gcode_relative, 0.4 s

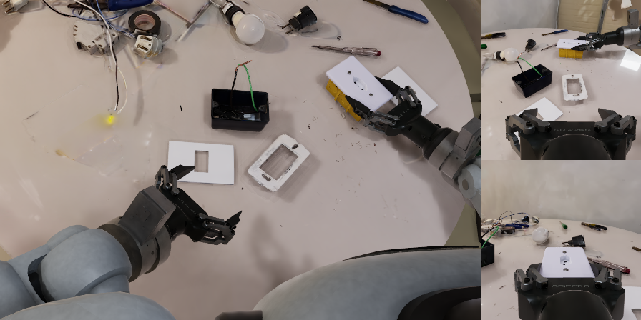R 533 -241 54, 80 56 -21, 57 -82 0, 79. L 302 72 109, 56 -62 -55, -75 -67 0, 100. Camera -5 200 850, 42 -20 -88, -10 -98 18

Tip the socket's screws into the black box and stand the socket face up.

T1 G91 G1 X-2.4 Y57.6 Z39.5 A-9.6 B-7.5 C9.3 S59.8
T2 G91 G1 X0.0 Y0.0 Z0.0 A0.0 B0.0 C0.0 S101.8
